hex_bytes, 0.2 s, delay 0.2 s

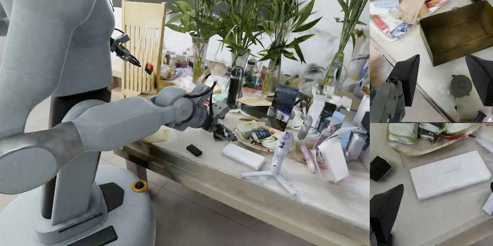R 151 488 682, 61 65 45, 59 0 -81, 86. L -215 370 1076, 73 67 17, 25 -2 -97, 49. Camera 631, 0 54 84, 100 0 0

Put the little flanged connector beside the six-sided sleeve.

6FF70584B7A565D85F1FF6F28898B9813631804967
